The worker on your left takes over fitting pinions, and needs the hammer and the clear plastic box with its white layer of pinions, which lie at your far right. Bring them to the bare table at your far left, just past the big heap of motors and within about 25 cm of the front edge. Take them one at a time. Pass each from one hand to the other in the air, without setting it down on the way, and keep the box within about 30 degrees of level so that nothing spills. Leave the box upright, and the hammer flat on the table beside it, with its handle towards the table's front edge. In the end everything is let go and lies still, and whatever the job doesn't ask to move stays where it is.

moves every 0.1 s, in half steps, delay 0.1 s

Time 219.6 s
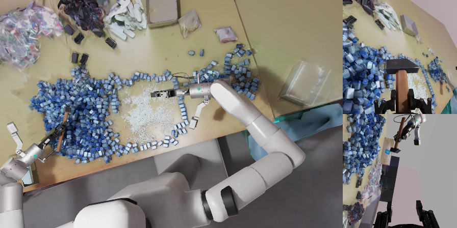C577 R435709280400500495501403476045e551700223 L327719252552545572573432490024e320664135

L428516468499488518490e509476484
Re505490503 L454512479499492512490e506480491
Re505488503 L454514477499494512490
L445516473500492515490
L428518466500488516490
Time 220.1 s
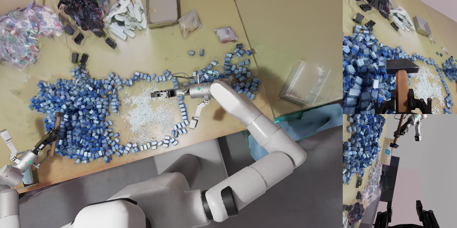C577 R435709280400500495501403476045e551699224 L314722246541551575581442495024e322660132

L453514475499492510490
L455512475499492510490
L446516471500492515490
L431520463499488518490
L453514473499492512490
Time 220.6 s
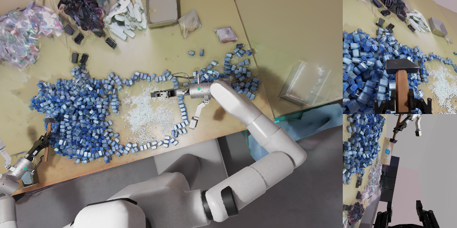C577 R435709280400500495501403476045e551699224 L300726239529555578588452501024e323658129

L454514471499492512490
L445516466500492515490
L433520457500488516490
L454514471499492512490
L454516469499492512490
